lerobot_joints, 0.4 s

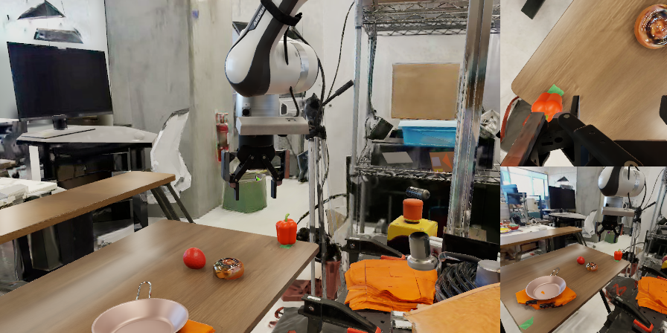R joints 2 28 -17 -119 14 146 24, 570 -144 136, 1 2 -100, 74 67 2, 79. Camera 160 694 398, 44 -87 -20, -89 -45 0
{"j1.pos": 2.1, "j2.pos": 27.5, "j3.pos": -16.5, "j4.pos": -119.4, "j5.pos": 13.6, "j6.pos": 146.4, "j7.pos": 24.0, "grip.pos": 89}

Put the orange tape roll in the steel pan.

{"j1.pos": 9.0, "j2.pos": 27.3, "j3.pos": -17.3, "j4.pos": -121.3, "j5.pos": 11.9, "j6.pos": 148.0, "j7.pos": 33.0, "grip.pos": 97}
